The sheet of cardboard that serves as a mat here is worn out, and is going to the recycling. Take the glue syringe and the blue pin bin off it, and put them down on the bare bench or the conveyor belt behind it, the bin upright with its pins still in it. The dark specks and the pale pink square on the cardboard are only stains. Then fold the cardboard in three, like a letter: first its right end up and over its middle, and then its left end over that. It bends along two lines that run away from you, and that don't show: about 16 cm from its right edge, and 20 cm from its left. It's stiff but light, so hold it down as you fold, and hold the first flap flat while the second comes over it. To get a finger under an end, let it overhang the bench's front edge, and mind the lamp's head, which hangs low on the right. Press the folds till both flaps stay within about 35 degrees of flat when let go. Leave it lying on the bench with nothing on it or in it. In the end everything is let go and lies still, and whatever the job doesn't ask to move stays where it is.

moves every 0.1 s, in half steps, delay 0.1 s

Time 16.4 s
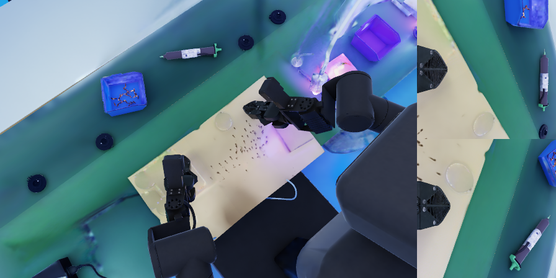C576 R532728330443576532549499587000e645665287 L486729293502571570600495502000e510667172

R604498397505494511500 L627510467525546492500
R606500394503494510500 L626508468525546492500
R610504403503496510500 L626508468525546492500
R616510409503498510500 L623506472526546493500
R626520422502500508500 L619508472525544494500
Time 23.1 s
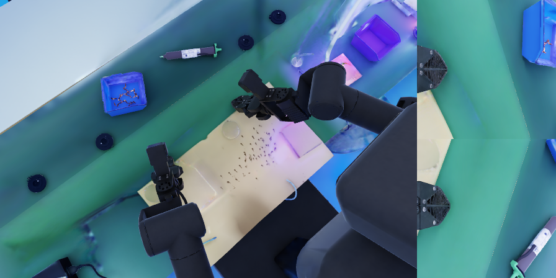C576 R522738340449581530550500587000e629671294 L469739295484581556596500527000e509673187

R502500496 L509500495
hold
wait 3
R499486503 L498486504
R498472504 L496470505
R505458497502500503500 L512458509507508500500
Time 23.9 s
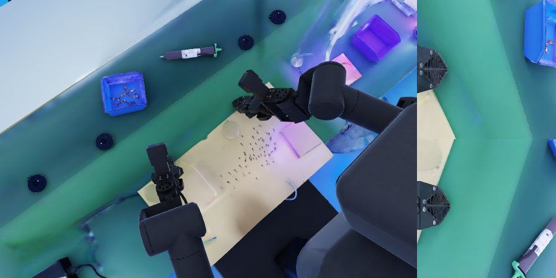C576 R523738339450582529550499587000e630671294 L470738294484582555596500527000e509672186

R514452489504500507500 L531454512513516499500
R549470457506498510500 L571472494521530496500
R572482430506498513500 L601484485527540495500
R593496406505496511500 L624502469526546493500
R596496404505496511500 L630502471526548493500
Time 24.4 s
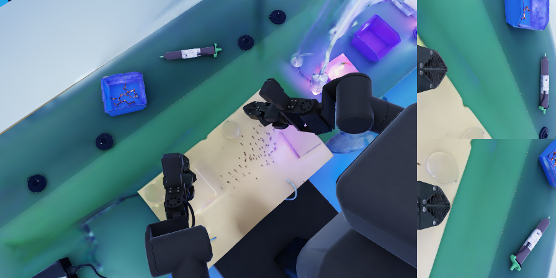C576 R532729330443575533549499587000e645665287 L486730294502571570600495503000e507667173

R599500398505494511500 L629504466526548493500
R600502395505494511500 L628502469528548492500
R607506402503496510500 L626504468526548493500
R614508410502500511500 L625504471526548493500
R622514424502502508500 L622502473528546492500
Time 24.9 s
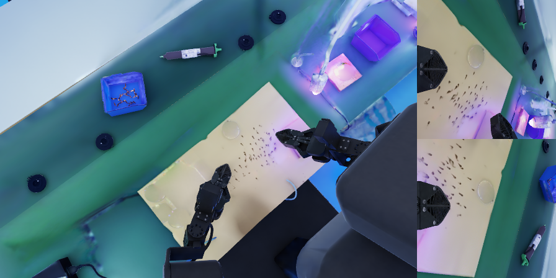C576 R556727308433564536547499588000e672642277 L519730286539550577591494458000e504658161

R627516435504504507500 L617502476528544492500
R628514441505504509500 L596510481520532495500
R628516441505504509500 L578516486514522496500
R622518447505506509500 L554518488508512498500
R614520449505506509500 L533520492
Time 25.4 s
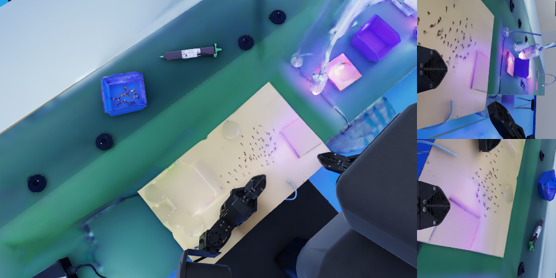C576 R586728293427554542550499587000e679627270 L544734279563535569574499433000e505662166

R583538464503504505500 L514508501
R555556478502502503500 L505498504
R516558500 L500492507
R498560508 L500492507
R489530513 L500492507
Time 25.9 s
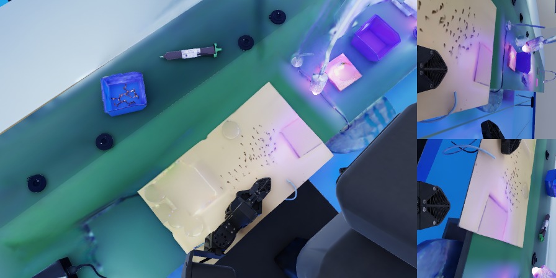C576 R602739286426551544551500586000e675633262 L547736278564535568573499432000e506663167

R492508510 L500492507
R495498503 L499494505
R497498502 L499496503
R497498502
R497498502
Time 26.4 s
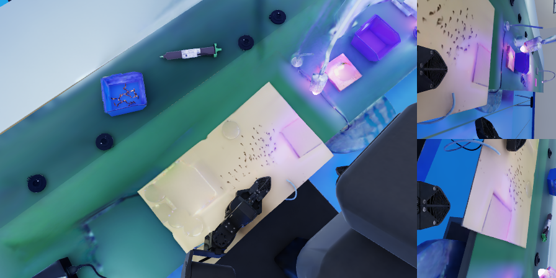C576 R601742287426550545551499586000e673637262 L547735279564534569573500432000e506663168

R497498502
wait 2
R484514512 L500506500
R468528524 L500510500
R456534531 L500516500
R452534533 L500518500
R455530530 L499518498
R460526527 L498520497498502501500
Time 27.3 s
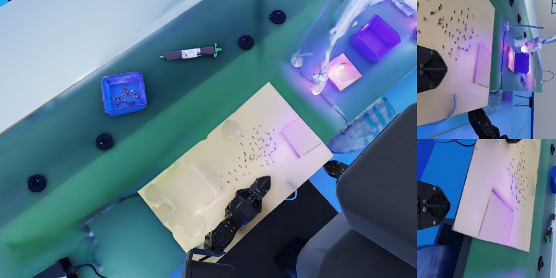C576 R592749293426550545552500586000e669643262 L547737280564533569573500432000e506665169

R482500516 L499518494
R498476508 L498518492
R509460504 L497518490
R511454507500498500500 L497518490
R508442505500494500500 L497518490
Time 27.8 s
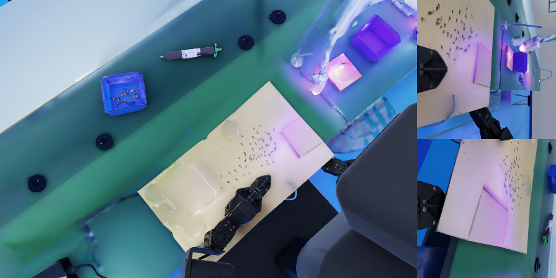C576 R589746296426550544551500586000e671641265 L548737280565532569573501431000e506665170

R503432505500494500500 L497518490
R493420500501490502500 L497518490
R484416496501484502500 L497522488
R471414487502478503500 L498528485492500502500
R460410480501476506500 L497532483492500502500
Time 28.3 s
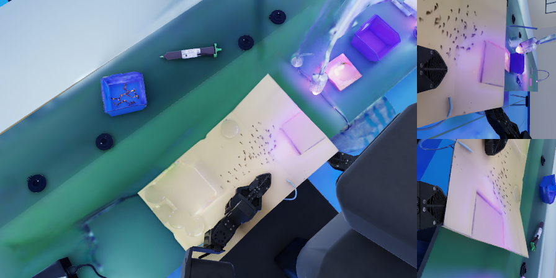C576 R589731295423552537543499590000e679627275 L548735281565530570573502432000e506665170

R450416472501474506500 L498534480492500502500
R445420468501474506500e507454554 L498536480490500503500
R439426462500470507500 L498536480490500503500
R435430458499468505500 L498536480490502503500
R429442452499462505500 L498536480490502503500
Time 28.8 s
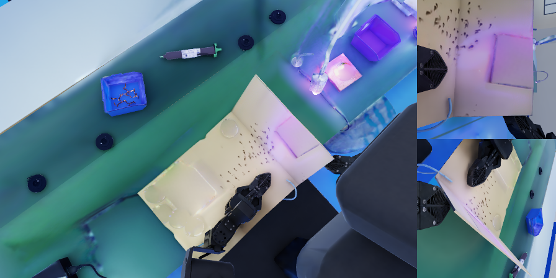C576 R580716288417553518521499598000e681617289 L547735282565530570573502432000e507666171

R424450448500458507500 L498534480490500503500
R422466449500454507500 L499532482490500503500
R421476450500454507500 L499532482490500503500
R417490464500460507500 L499530482490500503500
R413496473500464507500 L499530482490500503500
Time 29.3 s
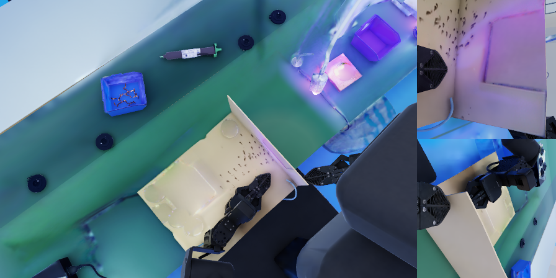C576 R564711275416552485483500599000e678620300 L547736282565530570573502432000e507666171

R410504491501472509500 L499530482490502503500
R409512504500476512500 L499530482492502502500
R416526511498482513500 L499530482492502502500
R420534518500488512500 L500530481492500502500
R437540512500492512500 L500528481490500503500
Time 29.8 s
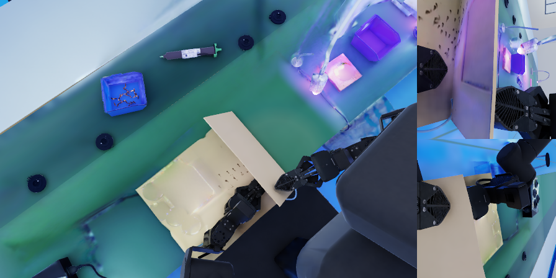C576 R545716271419546463459501591000e671640294 L547736282564530570573502432000e506666171

R448542506497494511500 L502528480492502502500
R472530503499498505500 L498516478492502502500
R488516507 L495504473491502501500
R496516505501500502500 L471486448494502501500
R497524502498500501500 L446470434
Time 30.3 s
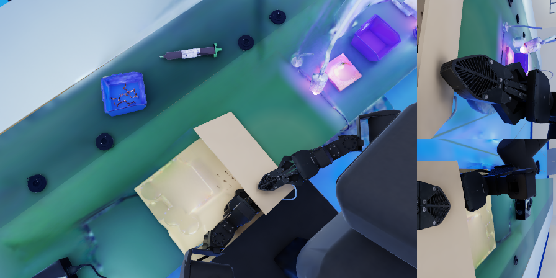C576 R536721271418539459455499589000e662652291 L546736278564533569573501432000e505663168

R498526501 L422464418497490502500
R501524502 L413466407494480501500
R496534498500500500500 L412478397489464502500
R491548494 L412482397489452502500e516406418
R491558494500502500500 L434494383488448500500e543412427
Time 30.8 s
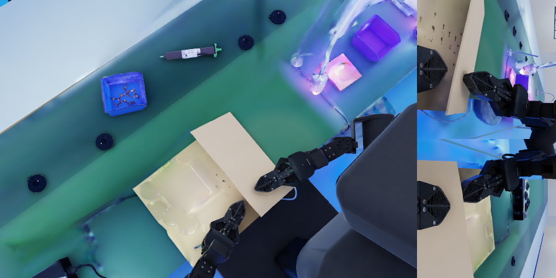C576 R533726270417536458455499589000e658656289 L522727256544536582588500452000e500644150

R494556494498502501500 L446504376487446501500
R501544497 L460512372486446499500
R503530501 L463516370486444499500
R505534501 L466518371487444498500
R507546503 L466516371488446500500
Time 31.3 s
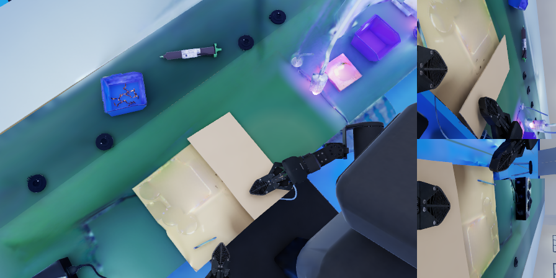C576 R531733269416533458455500590000e653661286 L510728230504544590600498496000e513629138

R507538503 L468528389488454500500e582488497
R509526504 L472538407488460500500e572508508
R509518504 L479552450494476501500
R509518504 L491566485498492501500
R509520504 L493542504
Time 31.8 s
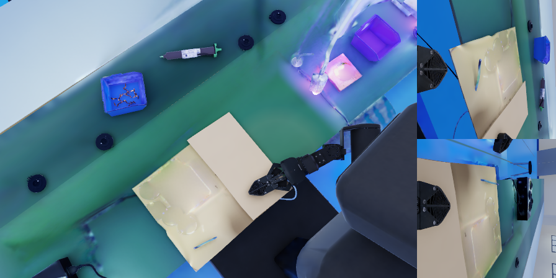C576 R531736269415533458455499589000e651662286 L503737209475550583596500529000e529629138

R509520504 L497516502
R509520504
R509520504
R509520504
R509518504
R509518504
R509518504
R509518504
R509518504
R509518504
R509518504
R509518504
R509518504 L493512511
R509518504 L485526521
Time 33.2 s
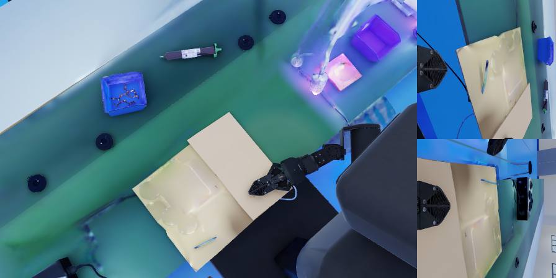C576 R531736269415533458455499589000e651662286 L503741209475550583596500529000e529635141

R509518504 L478534532
R509518504 L476536538
R509518504 L478532541
R509518504 L483528541
R509520504 L488522538
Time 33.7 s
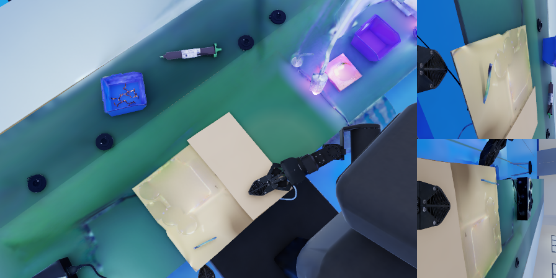C576 R531736269415533458455499589000e651662286 L497750218474550583595500530000e528643145

R509518504 L490518534
R509518504 L493496519
R509520504 L494474506
R509520504 L494460494
R509520504 L493454492
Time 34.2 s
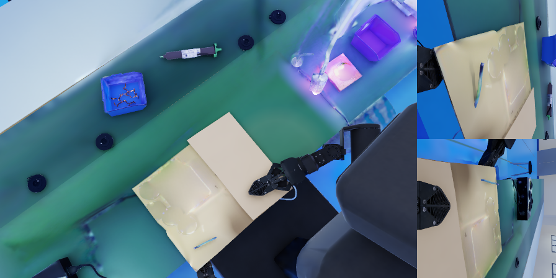C576 R531736269415533458455499589000e651662286 L496748223474549583595500530000e527643145

R509520504 L497446495498504501500
R511520503 L496438498
R511520503 L502426503500506500500e497434469
R511520503 L505418509500508500500e497428472
R511522503 L510414517503512501500
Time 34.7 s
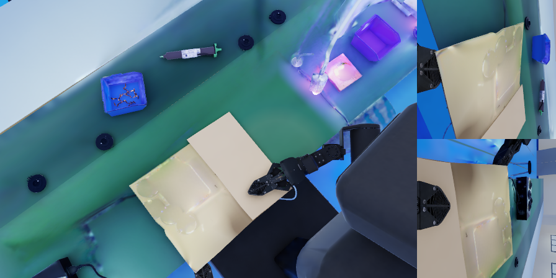C576 R530735269415532458455499590000e651663286 L496734222477551583596499527000e525629138

R514524503501500495500 L516414526504516502500
R515528502502500492500 L522416533504520502500
R517530501502500492500 L530416538503520501500
R517530501502500492500 L538420543504522500500
R519530500502500492500 L543424544504522500500
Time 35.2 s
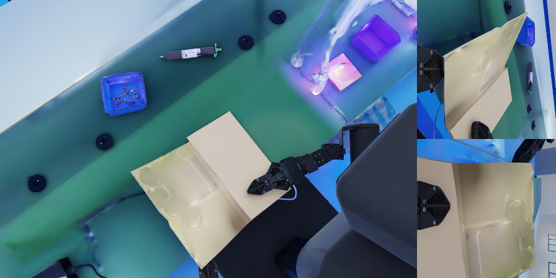C576 R530734269414531458456498590000e651663286 L501716227489552585599500513000e519612133

R519532500501500490500 L548430548504524500500e488458496
R519532500501500490500 L553432549504524500500e492464498
R519532500501500490500 L557442552505526501500
R519532500501500490500 L563448553504528500500
R519532500501500490500 L566458556504534500500
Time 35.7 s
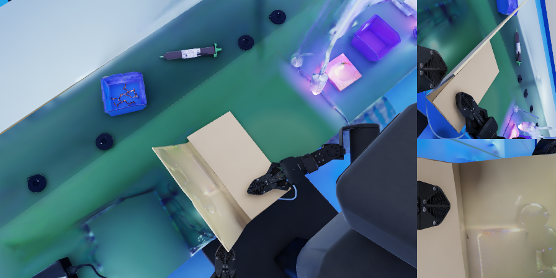C576 R530734269414531458456498590000e651663286 L513703237506552585600500492000e514604133

R519530500501500490500 L570464558504536500500
R517530501502500492500 L570476561504538500500
R517526501502500492500 L570480565505538497500
R517526501502500492500 L565490568505536497500e451572520
R514524501500500493500 L558496572506532499500e456586527
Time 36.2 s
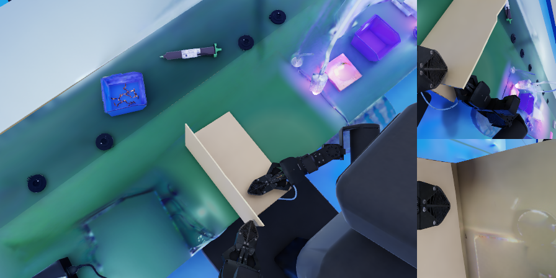C576 R530735269415532458456499590000e651663286 L530701249532552579593499462000e503611135

R514524501500500493500 L547506577506528499500
R514524501500500493500 L539514577509524499500
R514524501501498495500 L530522576509520499500
R514524501501498495500 L524530574508518498500
R513524499500500493500 L519538573510514497500
